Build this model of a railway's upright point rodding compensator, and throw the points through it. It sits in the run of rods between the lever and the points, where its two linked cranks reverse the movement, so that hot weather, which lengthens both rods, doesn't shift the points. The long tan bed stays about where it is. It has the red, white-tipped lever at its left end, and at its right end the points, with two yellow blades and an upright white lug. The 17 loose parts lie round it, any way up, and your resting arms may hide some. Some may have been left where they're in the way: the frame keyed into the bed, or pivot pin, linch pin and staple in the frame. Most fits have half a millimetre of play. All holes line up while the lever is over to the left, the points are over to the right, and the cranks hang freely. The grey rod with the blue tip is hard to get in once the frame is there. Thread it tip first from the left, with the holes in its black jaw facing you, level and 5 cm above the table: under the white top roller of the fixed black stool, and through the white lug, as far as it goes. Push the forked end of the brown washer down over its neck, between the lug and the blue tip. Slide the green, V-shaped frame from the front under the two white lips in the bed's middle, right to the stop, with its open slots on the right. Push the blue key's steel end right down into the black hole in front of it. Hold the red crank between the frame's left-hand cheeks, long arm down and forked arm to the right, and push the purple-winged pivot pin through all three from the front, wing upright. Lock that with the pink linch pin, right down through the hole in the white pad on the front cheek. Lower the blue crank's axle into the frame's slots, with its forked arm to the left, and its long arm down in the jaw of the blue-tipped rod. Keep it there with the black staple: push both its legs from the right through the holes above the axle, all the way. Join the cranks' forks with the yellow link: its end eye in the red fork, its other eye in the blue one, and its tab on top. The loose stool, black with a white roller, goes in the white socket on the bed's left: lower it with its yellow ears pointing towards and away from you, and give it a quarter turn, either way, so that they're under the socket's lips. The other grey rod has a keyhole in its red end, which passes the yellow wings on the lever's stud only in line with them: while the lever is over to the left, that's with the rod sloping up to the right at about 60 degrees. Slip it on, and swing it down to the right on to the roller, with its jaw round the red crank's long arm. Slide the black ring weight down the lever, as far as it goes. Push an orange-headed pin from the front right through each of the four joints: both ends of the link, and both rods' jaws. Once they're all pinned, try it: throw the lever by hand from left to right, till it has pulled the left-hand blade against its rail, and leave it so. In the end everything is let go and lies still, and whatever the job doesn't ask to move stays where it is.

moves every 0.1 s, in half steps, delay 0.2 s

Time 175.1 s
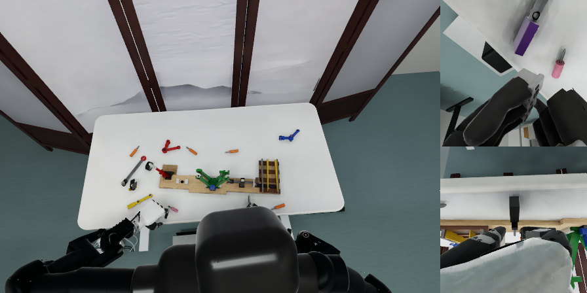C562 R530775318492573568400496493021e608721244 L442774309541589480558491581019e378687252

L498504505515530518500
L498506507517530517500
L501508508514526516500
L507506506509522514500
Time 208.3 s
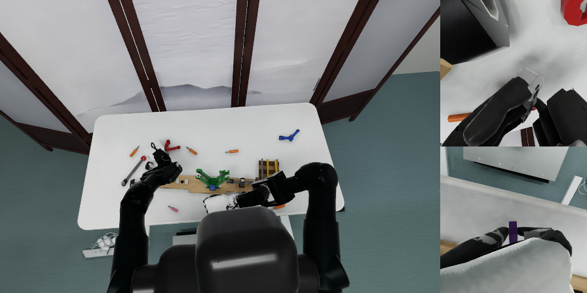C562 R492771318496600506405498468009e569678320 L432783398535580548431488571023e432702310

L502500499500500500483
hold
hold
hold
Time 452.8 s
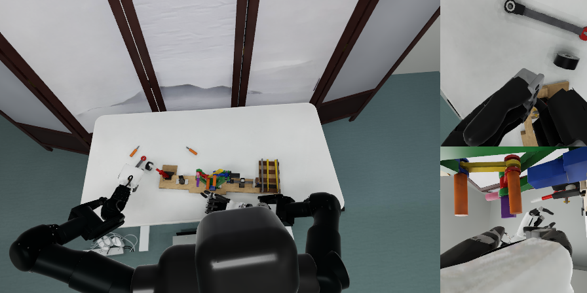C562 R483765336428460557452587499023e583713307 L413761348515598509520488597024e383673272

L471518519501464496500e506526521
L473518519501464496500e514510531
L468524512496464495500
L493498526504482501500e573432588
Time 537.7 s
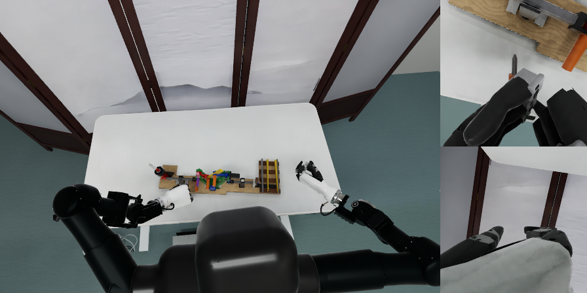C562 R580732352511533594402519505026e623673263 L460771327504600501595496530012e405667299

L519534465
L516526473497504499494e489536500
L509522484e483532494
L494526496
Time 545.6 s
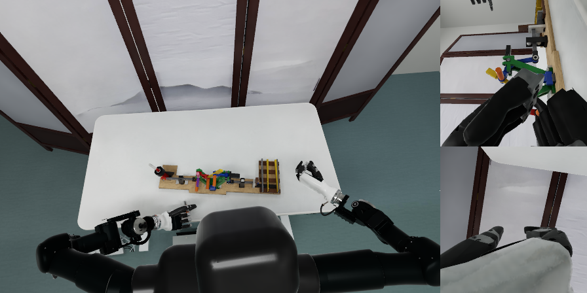C562 R580732352511533594402519505026e623673263 L471764324573494568501600507023e383698270

L510492498474480475500
L510490498476480475500
L508490499478480476500
L507492502477480477500
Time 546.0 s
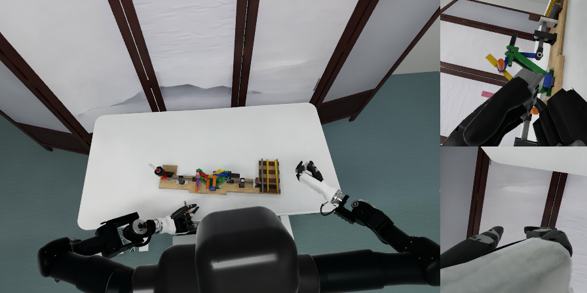C562 R580732352511533594402519505026e623673263 L473763323559497581522597488023e383701268

L508492504476480475500
L507490502478480474500
L503492503478480476500
L503494503477480477500
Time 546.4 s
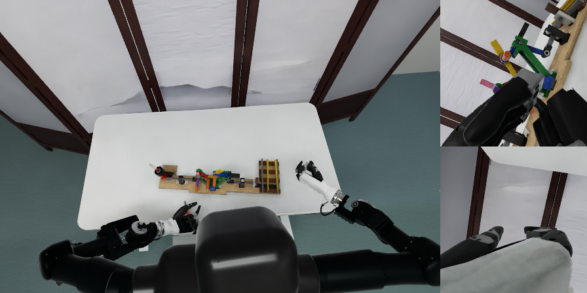C562 R580732352511533594402519505026e623673263 L474761324545502589541588477023e383703266

L501494504477478477500
L501494504478478474500
L498498505478478474500
L496500506477478477500
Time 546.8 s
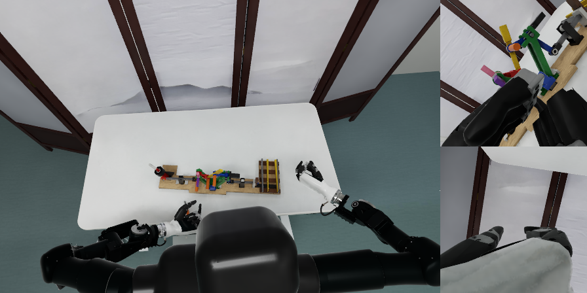C562 R580732352511533594402519505026e623673263 L474760325533509594558577472023e383705264

L493502505477478479500
L495500504478478476500
L493504505478478476500
L492504503477478477500
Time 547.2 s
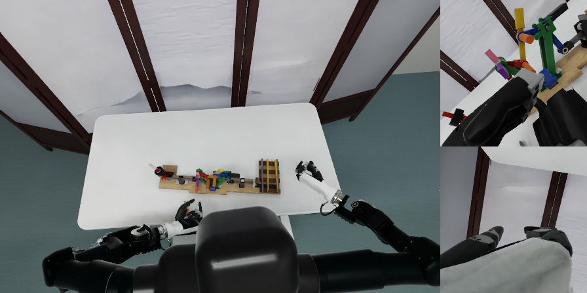C562 R580732352511533594402519505026e623673263 L473760326520521596574560471023e384707262

L490508502477476479500e504518477
L490508502477476479500e506520475
L489516498475476477500
L487516498477476479500
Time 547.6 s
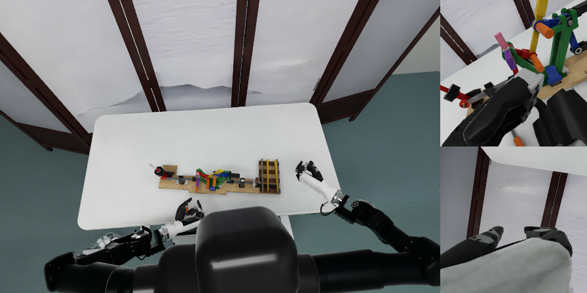C562 R580732352511533594402519505026e623673263 L470762327507536593589540478023e384711258

L486516497477476479500
L485518495477476479500
L486520492478476480500
L488518491479480484500
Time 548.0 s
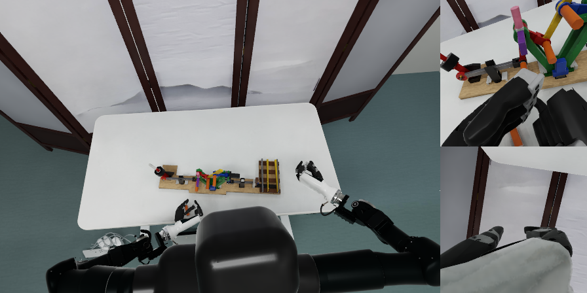C562 R580732352511533594402519505026e623673263 L467765326497551586597523489023e385713254

L493514494485486488500
L494512496488488491500
L493510494490488491500
L493510494491490493500
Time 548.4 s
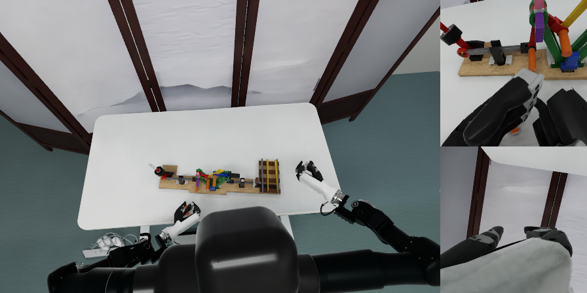C562 R580732352511533594402519505026e623673263 L466768325493561579599515498023e386715252

L495512493489490493500
L495510493489490493500
L499506496493494494500
hold
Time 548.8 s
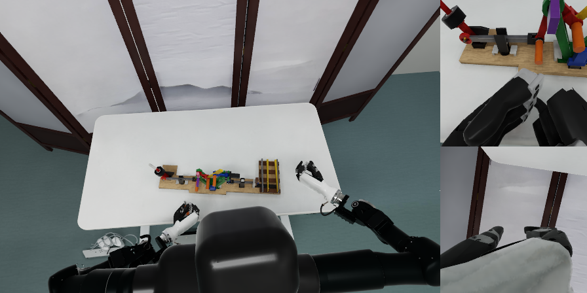C562 R580732352511533594402519505026e623673263 L464770324490567574599510505023e387716251

hold
hold
L495510493492492495500
L491518488486484490500
L493518486486484490500
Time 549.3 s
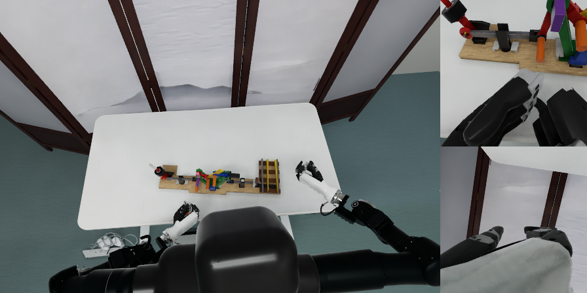C562 R580732352511533594402519505026e623673263 L464771323489569571599507507023e387716250

L498510490491492493500
L499506492493492494500
L501506491493490494500e512516470
L502506487493490494500e517518464
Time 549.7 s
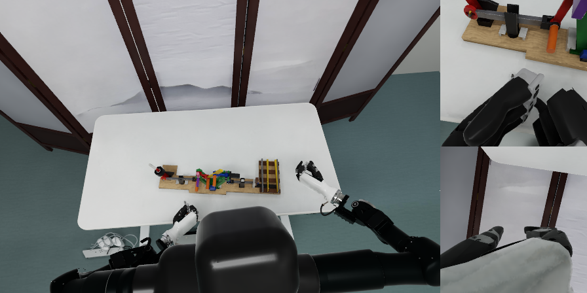C562 R580732352511533594402519505026e623673263 L463774321487576564599503516023e388718247

L503512480491490493500
L501510485493488492500
L501504491495492493500
L502502495
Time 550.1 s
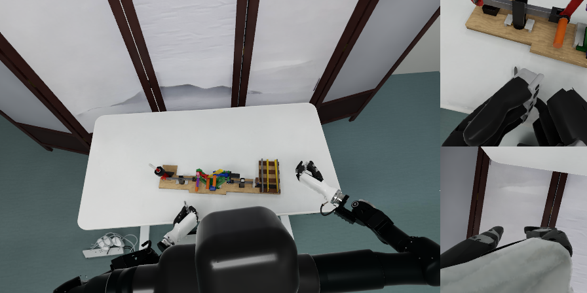C562 R580732352511533594402519505026e623673263 L462776318486579559597499524023e390721242

Le506506487
Le507506489
hold
hold
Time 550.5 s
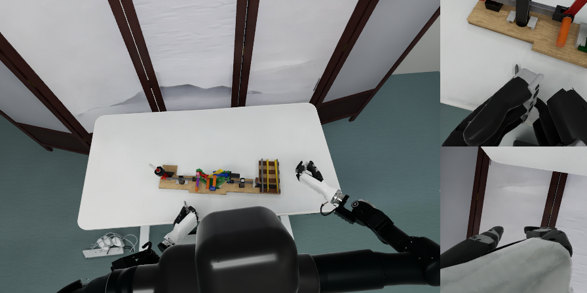C562 R580732352511533594402519505026e623673263 L463776318486580559597498526023e391721241

hold
hold
L500508511
L499516520500502500500
L501518525500504500500
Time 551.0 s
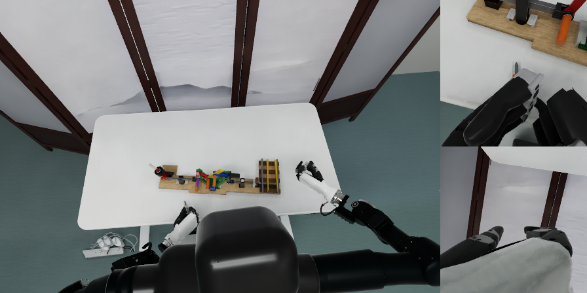C562 R580732352511533594402519505026e623673263 L463776318486580558597498526023e391722240

L499516526500504500500
L500510517e514514491
L501510508e518516479
L504520494
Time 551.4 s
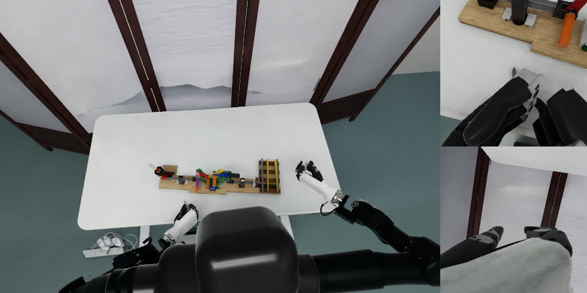C562 R580732352511533594402519505026e623673263 L462780322488580558597498523023e392724242

L501522496
L501518497
L503514497
L504514499e515512484
